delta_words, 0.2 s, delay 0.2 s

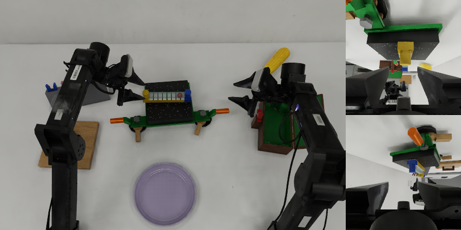R 186 735 473, -83 44 35, -39 0 -92, 53. L -122 758 496, 78 63 0, 0 1 100, 53. Camera 885, -2 88 47, 100 2 0

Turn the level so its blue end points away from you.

R right 0 open 1 L right 15 down 16 away 3 tipaway 0 open 1
